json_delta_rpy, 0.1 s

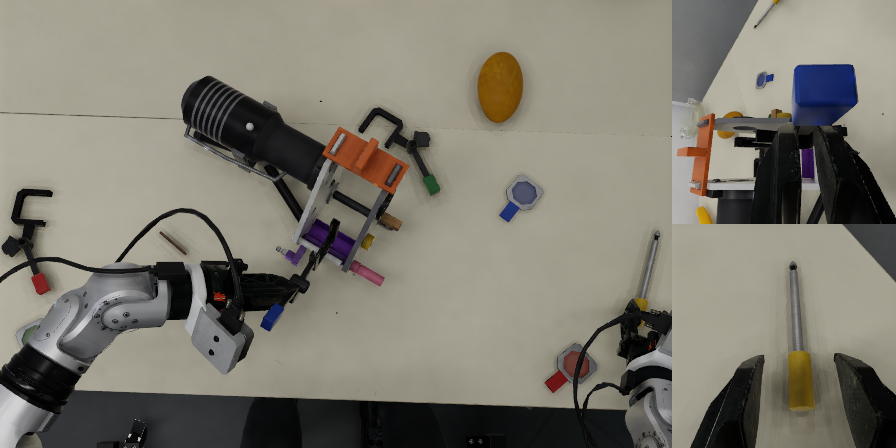R 240 -402 40, 79 -29 -54, -34 -94 -1, 38. L 233 70 190, 12 -87 -48, -60 32 -73, 8. Camera 144 13 840, 25 1 -97, 3 -100 0

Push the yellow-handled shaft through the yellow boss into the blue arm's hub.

{"right": {"position": {"x": -0.4, "y": 0.1, "z": -5.4}, "rotation": {"roll": -0.2, "pitch": 0.1, "yaw": 0.3}}, "left": {"grip": 0.00}}
